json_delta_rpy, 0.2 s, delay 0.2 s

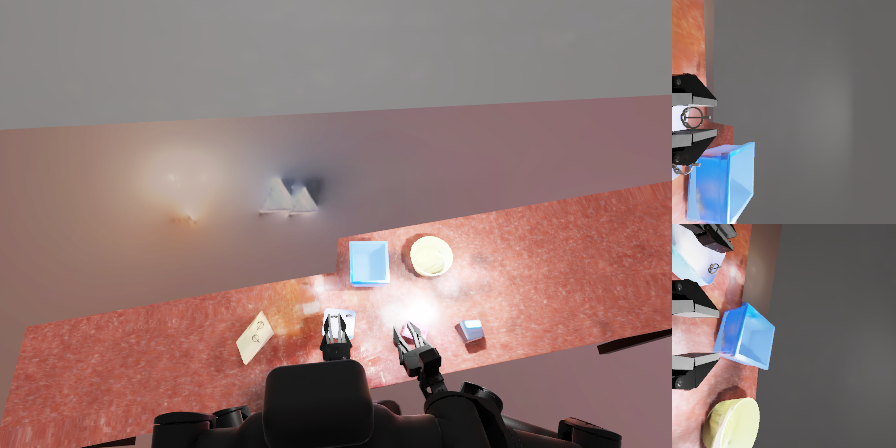R 271 -224 168, 91 28 -31, 29 -96 0, 33. L 328 -38 92, 100 0 -3, 0 -100 0, 22. Camera 37 -30 1344, 43 -2 -90, -6 -100 0

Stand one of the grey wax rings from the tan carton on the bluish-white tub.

{"right": {"grip": 0.32}, "left": {"position": {"x": -0.2, "y": 0.4, "z": -4.0}, "grip": 0.17}}
